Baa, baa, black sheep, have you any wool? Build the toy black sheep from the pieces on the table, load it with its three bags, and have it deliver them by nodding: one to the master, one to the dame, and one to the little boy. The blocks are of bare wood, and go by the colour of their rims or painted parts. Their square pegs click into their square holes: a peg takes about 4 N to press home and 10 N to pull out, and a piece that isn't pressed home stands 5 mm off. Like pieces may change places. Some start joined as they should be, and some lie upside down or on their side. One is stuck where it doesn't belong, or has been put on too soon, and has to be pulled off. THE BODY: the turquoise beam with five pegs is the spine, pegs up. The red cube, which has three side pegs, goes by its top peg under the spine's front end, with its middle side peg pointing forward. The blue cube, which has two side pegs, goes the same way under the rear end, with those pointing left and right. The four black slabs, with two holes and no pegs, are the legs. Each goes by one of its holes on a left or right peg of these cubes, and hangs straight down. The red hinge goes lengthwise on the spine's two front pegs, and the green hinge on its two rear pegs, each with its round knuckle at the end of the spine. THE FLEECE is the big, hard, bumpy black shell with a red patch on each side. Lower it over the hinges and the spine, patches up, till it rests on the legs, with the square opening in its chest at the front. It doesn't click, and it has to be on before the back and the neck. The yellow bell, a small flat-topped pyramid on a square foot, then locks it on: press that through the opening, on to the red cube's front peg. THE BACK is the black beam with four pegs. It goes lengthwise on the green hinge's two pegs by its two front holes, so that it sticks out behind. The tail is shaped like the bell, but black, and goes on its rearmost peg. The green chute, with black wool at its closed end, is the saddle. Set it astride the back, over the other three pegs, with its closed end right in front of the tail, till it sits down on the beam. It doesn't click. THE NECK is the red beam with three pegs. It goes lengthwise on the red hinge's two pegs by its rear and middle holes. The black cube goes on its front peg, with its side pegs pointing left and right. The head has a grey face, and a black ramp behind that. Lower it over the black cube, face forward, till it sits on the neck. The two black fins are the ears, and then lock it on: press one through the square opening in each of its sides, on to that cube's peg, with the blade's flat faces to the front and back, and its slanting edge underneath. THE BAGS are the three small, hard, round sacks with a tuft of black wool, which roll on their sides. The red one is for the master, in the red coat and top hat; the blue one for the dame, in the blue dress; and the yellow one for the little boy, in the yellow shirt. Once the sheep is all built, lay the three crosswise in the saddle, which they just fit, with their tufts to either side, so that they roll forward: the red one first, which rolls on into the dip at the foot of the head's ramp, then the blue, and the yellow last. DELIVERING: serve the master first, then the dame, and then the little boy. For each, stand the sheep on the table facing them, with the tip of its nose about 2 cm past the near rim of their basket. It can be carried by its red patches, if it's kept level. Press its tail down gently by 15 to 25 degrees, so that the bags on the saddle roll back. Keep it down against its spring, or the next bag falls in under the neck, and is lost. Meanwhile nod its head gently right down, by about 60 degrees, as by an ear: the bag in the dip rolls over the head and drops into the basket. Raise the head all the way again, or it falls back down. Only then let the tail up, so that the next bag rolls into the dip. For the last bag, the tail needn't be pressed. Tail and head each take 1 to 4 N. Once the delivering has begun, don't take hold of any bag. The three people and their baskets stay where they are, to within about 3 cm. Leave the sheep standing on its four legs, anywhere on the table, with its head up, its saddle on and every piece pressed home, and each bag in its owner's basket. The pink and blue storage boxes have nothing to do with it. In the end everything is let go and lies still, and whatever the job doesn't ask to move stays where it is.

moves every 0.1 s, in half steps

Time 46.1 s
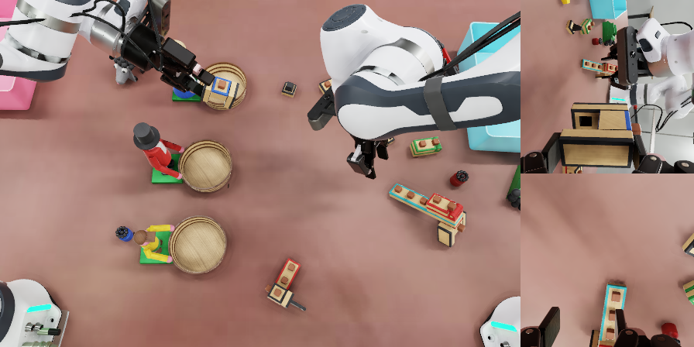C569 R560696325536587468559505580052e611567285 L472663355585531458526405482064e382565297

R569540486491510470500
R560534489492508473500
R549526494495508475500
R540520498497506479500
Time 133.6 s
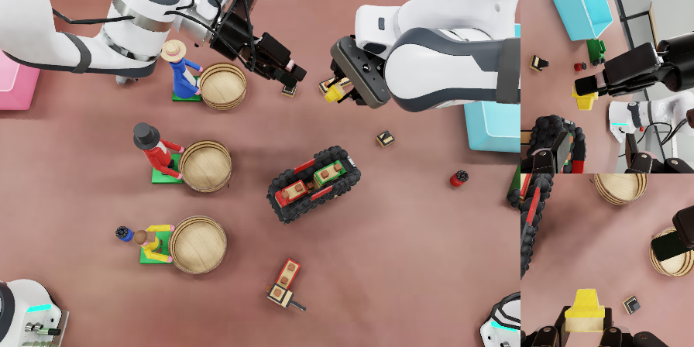C569 R534670358460591513441463572032e621557266 L515658356585536460522409465052e396573301

R459454492505516511490
R464460496503512509490
R466462497503510509490
R465462498503510509490
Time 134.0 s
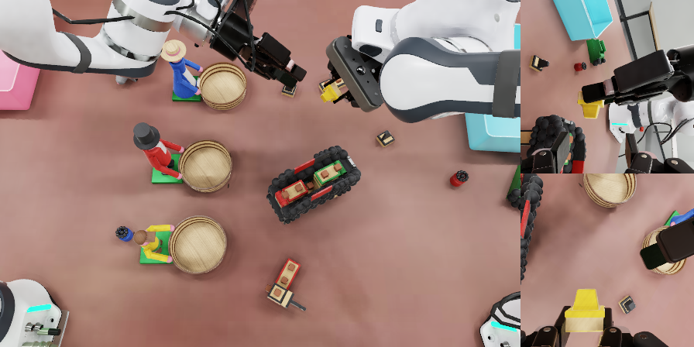C569 R532668356460590517446461575032e619556262 L515658356585536460522409465052e396573301

R463460497503510509490
R462460496503510509490
R463460495503508509490
R468464498503506509490
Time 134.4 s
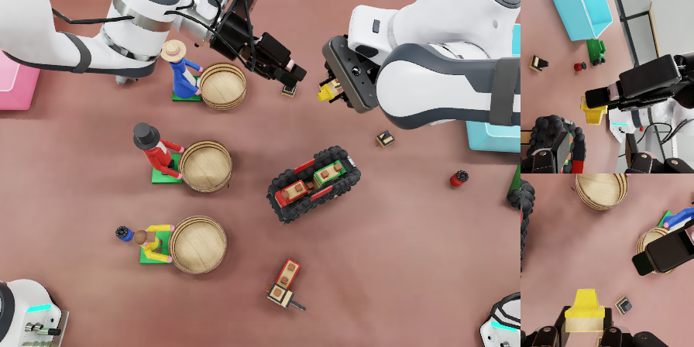C569 R530666355459589520449460576032e618556260 L515658356585536460522409465052e396573301

R472468498502504508490
R476470501502504508490
R476472503500502507490
R474472502501502506490
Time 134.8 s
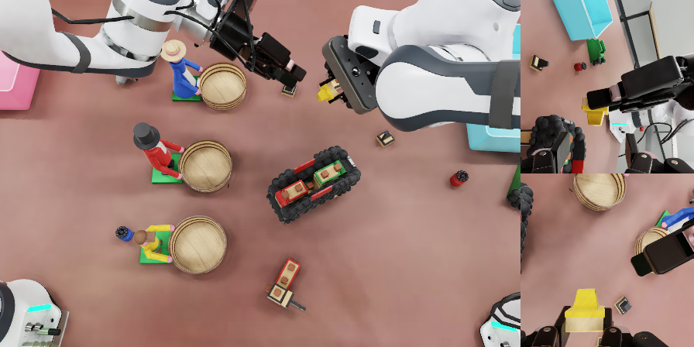C569 R530666355459589520450459577032e618556259 L514658356584536460522409465052e396573301

R474472502501502506490
R476472503501502506490
R481476504
R488484504
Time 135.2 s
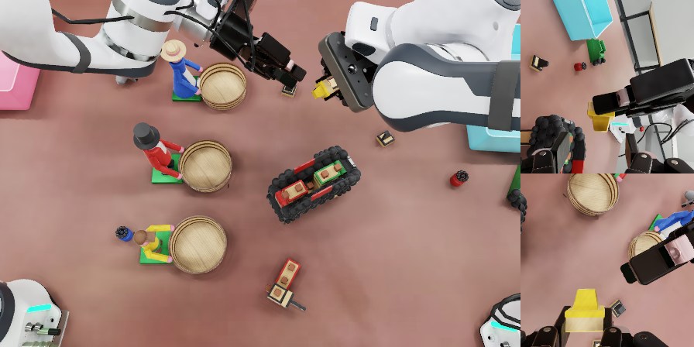C569 R527663355457588522452457577032e617556258 L514658356584536460522409465052e396573301

R495494504
hold
hold
R500504500
R500504500
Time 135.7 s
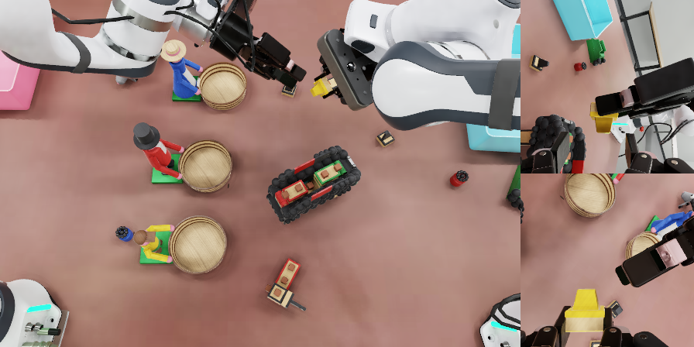C569 R527662355457588522452457577032e617556258 L514658356584536460522409465052e396573301

hold
hold
hold
hold
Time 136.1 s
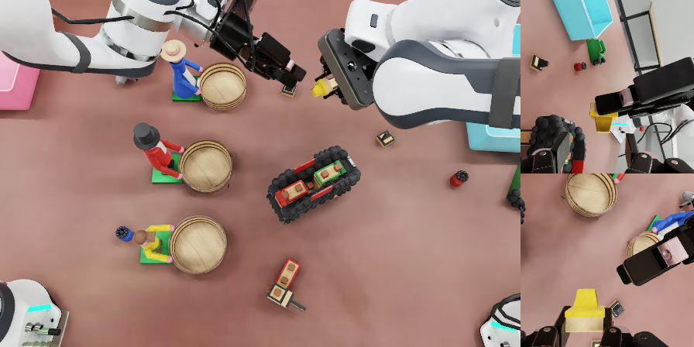C569 R527662355457588521452458577032e617556258 L514658356584536460522409465052e396573301

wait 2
L504496501502496497500
L508494498503496495500
L524500489502496494500
L534504484501496496500
L536506485
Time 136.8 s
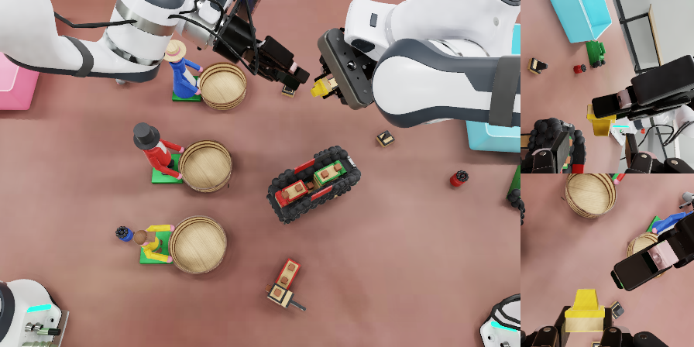C569 R527663355457588521452458577031e617556258 L517658354585536462522409464052e397572300

L538508487
L534508492
L532510495496498495500
L530510498496498495500
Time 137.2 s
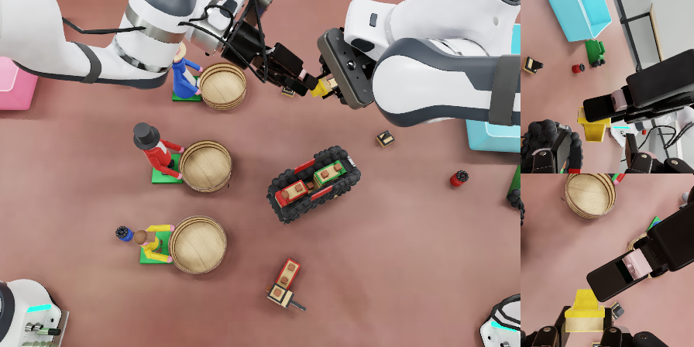C569 R526663355456588521452458577031e618556258 L520659351585536462522410463052e398573300

L529512500496496495500
L529512503496496495500
L528510504498498496500
L526510505
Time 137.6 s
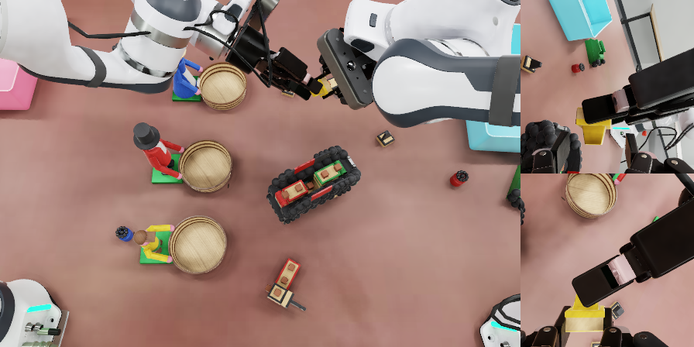C569 R526663355457588521452458577031e618556258 L522660350585537462523410463052e399573300

L524508507499498494500
L522506510497498493500
L521504512497498493500
L521504512496498495500
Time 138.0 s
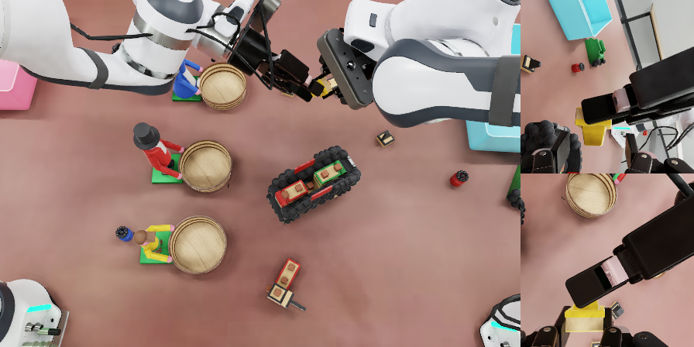C569 R526663355457588521452458577031e618556258 L523661349585537462522410463052e399573300

L520504513496498495500
L520502513496498495493
L518502512496498495493
L513502509498498496493
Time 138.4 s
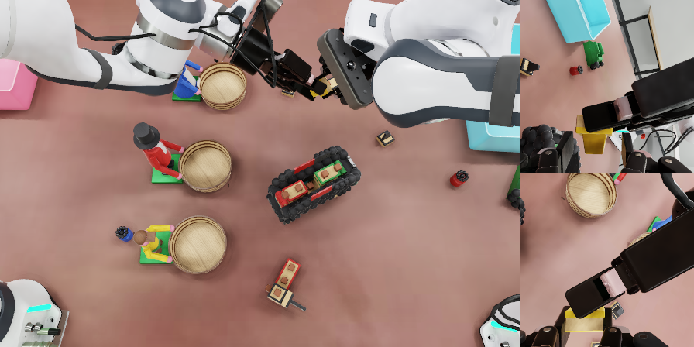C569 R526663355457588521452458577031e618556258 L524661351586535462521409465045e400575301

L508502506
hold
hold
L498496496
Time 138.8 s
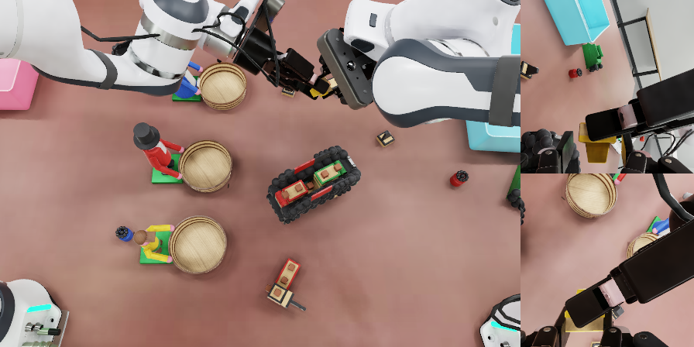C569 R526663356457588521452458577031e618556258 L526661351586534463520409465045e401576302

L498496496
L496496495
L495498497
L495498497
L495498497
L495498497502500501460
L495498497502500501460
L495498497500500500460
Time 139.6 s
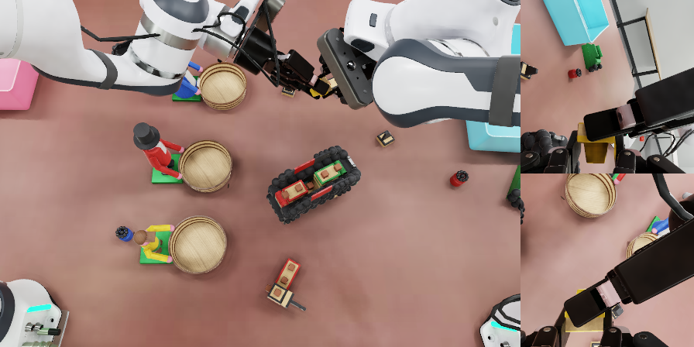C569 R526662356457588521452458577031e618556258 L526661351586534463520409465031e401576302

L495498497500500500469
L495498497500500500469
L495498497500500500469
L495498497
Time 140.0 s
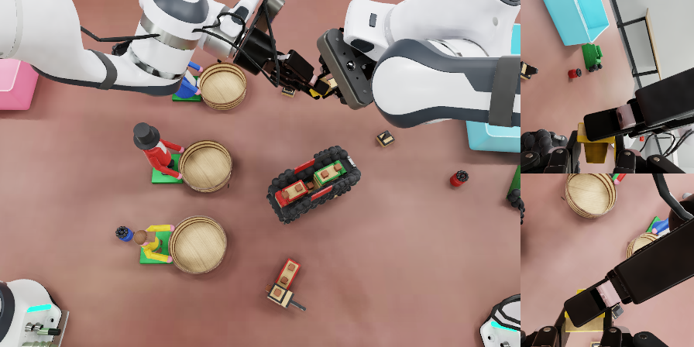C569 R526662356457588521452458577031e618556258 L526661351586534463520409465031e401576302

L497498498
hold
R504502501
R504502501
R504502501
R504502501
R504502501
R504502501
R504502501
R504502501
R504502501
R504502501
R502500501
R497500501500498500490
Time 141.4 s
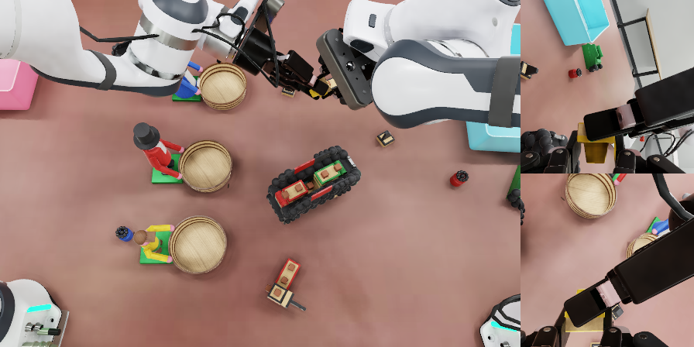C569 R526662355457588521452458577031e618556258 L525661351587534463521409465031e400575301

R497500501500498500514
R497500501500498500514
R497500501500498500514
R497500501500498500511
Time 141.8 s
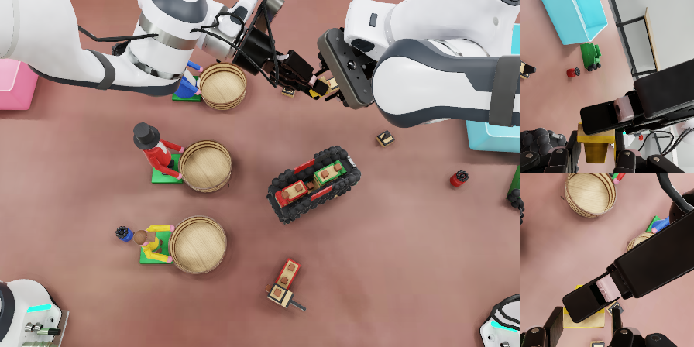C569 R527662356457588521452458577046e618556258 L525660351586533462520409464031e400575301

R495500497 L501504503
R493500496 L502510504
R493500496 L502510504
R493500496 L504510505
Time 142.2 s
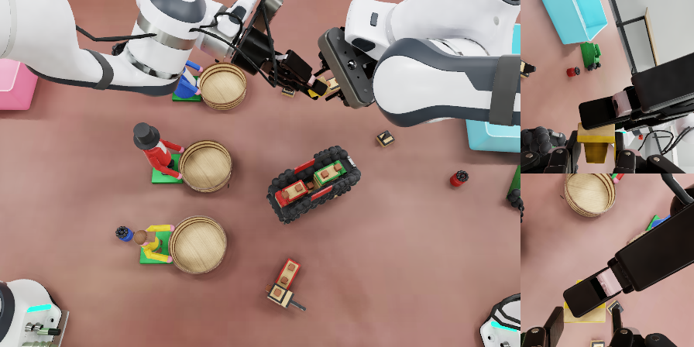C569 R527663356457588521452458577046e618556259 L525660350586534462520409465031e400574301

R493500496 L504508505
R493500496 L506506506
R495498497 L507506504
R496498499 L507506504
